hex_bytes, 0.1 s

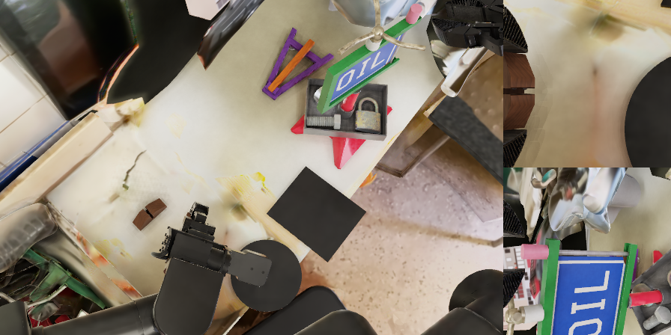R 298 683 464, -58 59 55, -68 2 -74, 29. L -121 1000 194, -16 93 32, -33 26 -91, 71. Camera 1040, 0 95 31, 100 0 0

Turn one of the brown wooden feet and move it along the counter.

800800800800800800B1280A7C97FC81887F758B55
